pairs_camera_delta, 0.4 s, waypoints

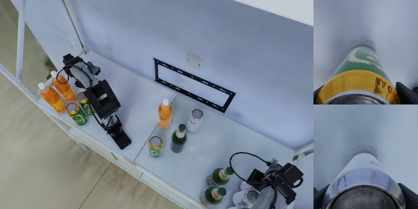R 434 331 835, 22 27 94, 79 52 -34, 66. L -350 -90 1075, 4 29 96, 95 29 -12, 66. Camera 1029, 0 -49 -87

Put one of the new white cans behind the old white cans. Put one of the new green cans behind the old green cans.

R: position x=-3 y=-4 z=+6 rotation rx=+3.1 ry=-3.6 rz=-0.1 grip=+26 | L: position x=+6 y=+4 z=+6 rotation rx=-0.5 ry=+4.8 rz=-2.7 grip=+26
